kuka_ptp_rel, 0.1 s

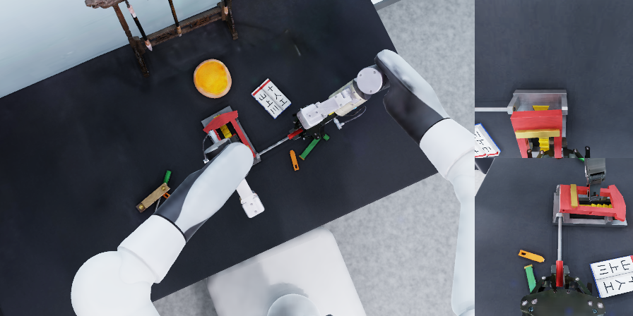R joints 74 32 -110 -42 54 -22 67, 480 -149 43, -13 70 -70, 98 18 0, 12. L joints -85 12 114 -68 21 -11 -55, 514 41 44, 28 -2 -96, -17 98 -7, 12. Camera 332 64 1274, 11 -4 -99, -34 -94 0

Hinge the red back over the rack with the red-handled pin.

R: PTP_REL {A1 0.01, A2 0.06, A3 0.00, A4 -0.15, A5 -0.04, A6 0.06, A7 -0.08}
R: GRIP(0.0)
L: GRIP(0.0)
